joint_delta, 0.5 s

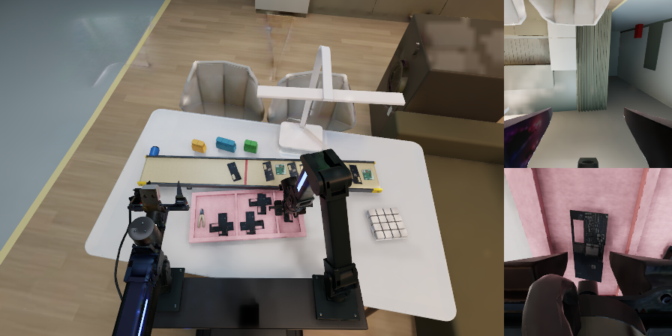R joints 18 131 49 10 5 11, 329 -151 21, 25 3 -97, -10 100 0, 46. L joints -2 1 0 0 -1 0, 247 263 356, 100 3 -4, -3 100 -1, 84. Camera -151 -13 1073, 55 2 -84, 4 -100 0

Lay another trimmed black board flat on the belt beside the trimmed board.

R583392480457547583511
